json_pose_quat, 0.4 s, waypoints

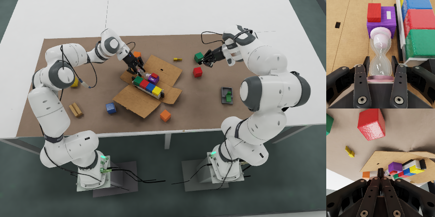R 533 -287 149, 12 70 -70, -98 17 0, 0. L 559 94 29, -39 -58 -72, -83 56 0, 44. Camera -234 -6 1111, 43 -3 -90, -5 -100 1
{"right": {"position": [0.533, -0.287, 0.149], "rotation": [0.293, -0.593, 0.707, 0.248], "gripper": 0.000}, "left": {"position": [0.559, 0.094, 0.029], "rotation": [0.333, 0.433, -0.819, 0.175], "gripper": 0.044}}

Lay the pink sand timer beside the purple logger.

{"right": {"rotation": [0.293, -0.594, 0.707, 0.249]}, "left": {"position": [0.562, 0.091, 0.027], "rotation": [0.336, 0.429, -0.819, 0.179], "gripper": 0.004}}
